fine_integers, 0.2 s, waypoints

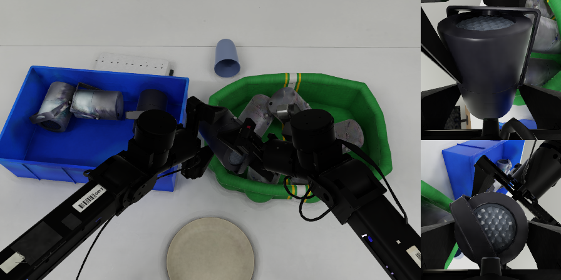R 323 -37 227, 46 76 -45, 2 50 87, 76. L 374 -12 207, 62 -69 -38, -38 16 -91, 87. Camera -33 -5 862, 50 1 -86, 1 -100 -1
32316,-3681,22667,3549,23531,13521,7586,37396,-1195,20722,-10472,21440,-15300,8665

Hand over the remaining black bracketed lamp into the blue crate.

32307,-3676,22680,3549,23531,13521,3456,37697,-1281,21035,-10507,21362,-15421,4600
